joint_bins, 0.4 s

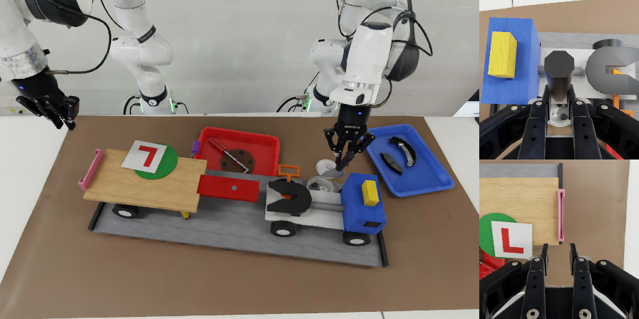R joints -5 -2 -3 -88 0 87 1, 540 -478 387, 0 -1 -100, -15 -99 1, 28. L joints -14 -12 -7 -123 6 143 -14, 597 244 292, 49 -6 -87, -12 -99 0, 20. Camera 1029 -78 907, -58 5 -81, 4 100 3

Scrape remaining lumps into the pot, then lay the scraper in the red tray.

128 128 128 128 128 128 128 80 123 123 128 125 98 111 106 1
